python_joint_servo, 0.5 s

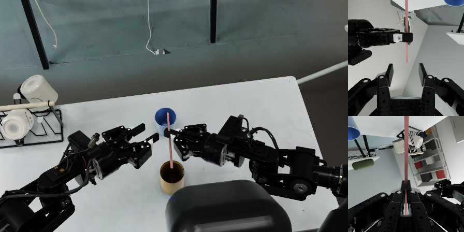R joints 60 -42 16 112 -85 0 -11, 400 9 254, 55 80 -22, -73 60 33, 5. L joints -47 61 -35 -118 79 -10 -3, 380 62 313, 52 -82 -25, 75 58 -33, 51. Camera -55 60 1231, 46 -6 -89, -14 -99 0
right.servo_j([1.056, -0.729, 0.271, 1.950, -1.483, 0.005, -0.190])
right.gripper.move(0.005)
left.servo_j([-0.818, 1.061, -0.617, -2.058, 1.375, -0.175, -0.053])
left.gripper.move(0.051)

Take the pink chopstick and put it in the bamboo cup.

right.gripper.move(0.000)
left.servo_j([-0.920, 0.804, -0.564, -1.921, 1.434, -0.221, 0.070])
